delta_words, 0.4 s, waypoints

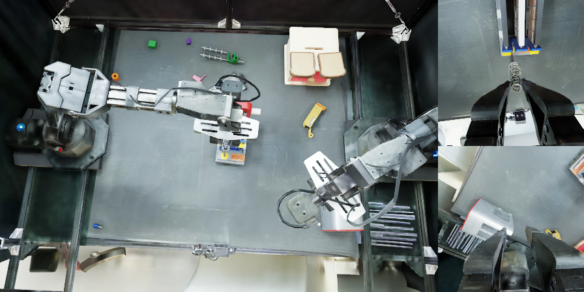R 228 777 95, -7 100 -5, -53 0 85, 24. L 13 848 239, 2 100 0, 99 -2 -13, 14. Camera 1035, -1 97 26, 100 1 0

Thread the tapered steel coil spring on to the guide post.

R right 0 tipaway 0 L left 2 down 5 near 1 tipleft 1 close 14
